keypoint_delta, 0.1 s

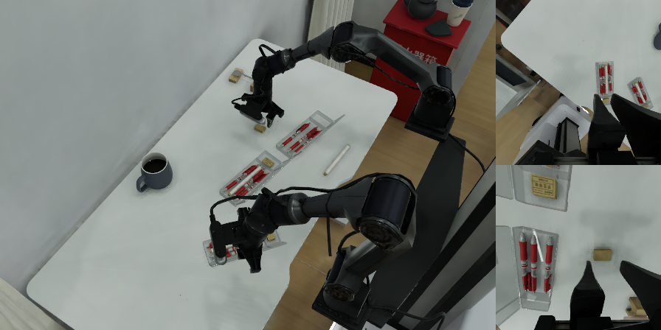R 45 1192 1025, 1 100 0, -85 1 52, 53. L -17 1014 479, -23 97 10, -21 -15 97, 24. Camera 1232, 0 82 58, 100 0 0

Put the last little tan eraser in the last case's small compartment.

R499520495501500498492498501 L500500500499499504501501496
